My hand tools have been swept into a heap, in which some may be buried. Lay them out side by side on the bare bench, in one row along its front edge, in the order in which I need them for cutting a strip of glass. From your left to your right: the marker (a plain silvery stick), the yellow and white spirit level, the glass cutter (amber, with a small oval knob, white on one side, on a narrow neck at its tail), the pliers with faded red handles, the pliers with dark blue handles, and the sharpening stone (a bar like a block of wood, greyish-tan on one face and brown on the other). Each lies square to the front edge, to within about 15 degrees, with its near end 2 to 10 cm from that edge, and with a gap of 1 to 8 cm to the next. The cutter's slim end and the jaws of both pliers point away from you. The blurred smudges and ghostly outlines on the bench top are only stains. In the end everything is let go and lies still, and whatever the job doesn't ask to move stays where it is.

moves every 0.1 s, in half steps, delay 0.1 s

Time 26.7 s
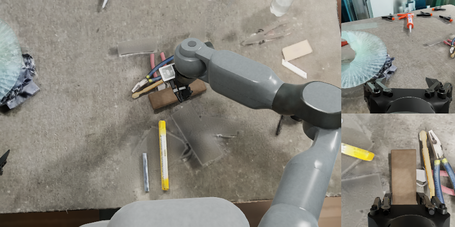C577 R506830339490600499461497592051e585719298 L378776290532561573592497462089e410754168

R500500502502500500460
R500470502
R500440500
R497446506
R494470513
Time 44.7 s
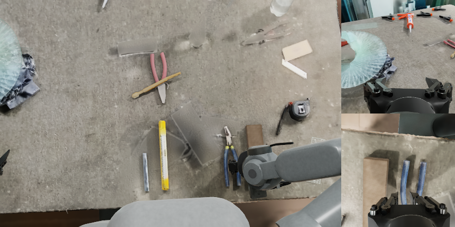C577 R555827285494598518402498480027e615681278 L378776290532561573592497462089e410754168

R500462504
R497486506
hold
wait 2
R503500506502502500500e500500498
R512504536504508496500e493500509
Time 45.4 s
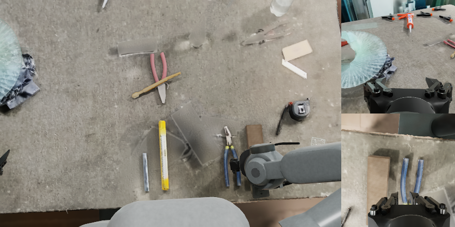C577 R555821285494598518402498481027e617676275 L378776290532561573592497462089e410754168

R524508577509514491500e481502526
R527510620515520488500e467504543
R522508645517526488500e456508555
R506502664519532490500e445514564
R482496677523538492500e434522571
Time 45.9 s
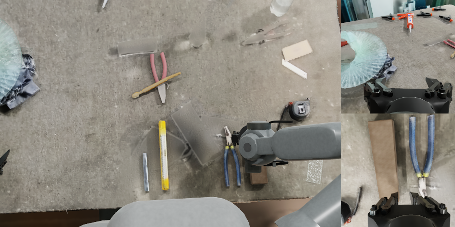C577 R561822310507596528400507501027e610678283 L378776290532561573592497462089e410754168

R452490676522544498500e423530574
R420488658517546506500e418538571
R388486637511550513500e410544567
R362488605504552519500e407550562
R339490575497554524500e404556554
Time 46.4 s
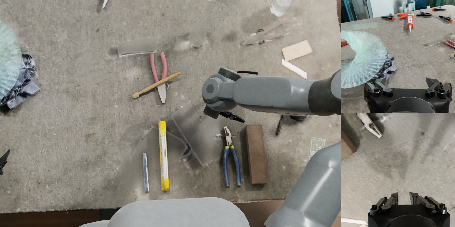C577 R545819348519592535411501546027e592686299 L378776290532561573592497462089e410754168

R323494537491552529500e405560544
R320496508485550530500e410558534
R325496483477546530500e415556527
R340492470475538527500e424550518
R363490465475530523500e436544511
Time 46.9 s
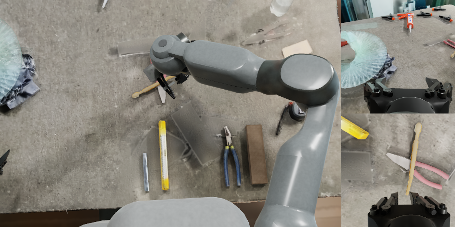C577 R504817351508599515443492581027e571698308 L378776290532561573592497462089e410754168

R397492468480522518500e453534507
R436496481489514511500e470522503
R475500491496506504500e486510500
R494504495
R500504498
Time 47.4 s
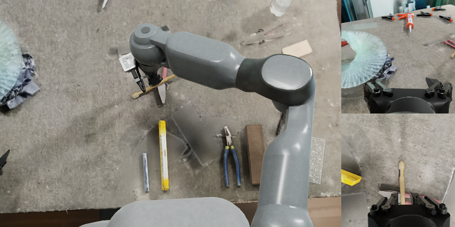C577 R485815345498600503455496589027e562704310 L378776290532561573592497462089e410754168

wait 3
R498532498
R498560498
R501564494
R503550494
R500540498
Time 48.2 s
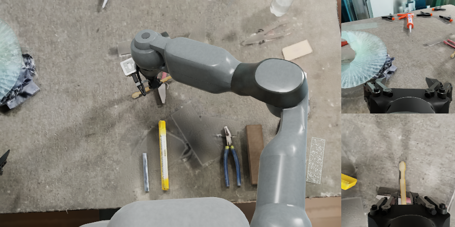C577 R485824345498600503456497590027e560709309 L378776290532561573592497462089e410754168

R500530498
R500520498
R500508500500498500472
R502504502500498500472
R502502502500500500483
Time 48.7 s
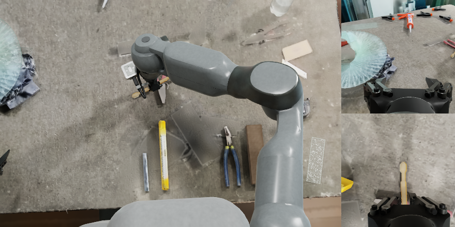C577 R485829345498600502455497589016e559712308 L378776290532561573592497462089e410754168

R502502500500500500485
R502502500500500500485
R502502500500500498485
R502460500
R502418500
R497430510
R497468512
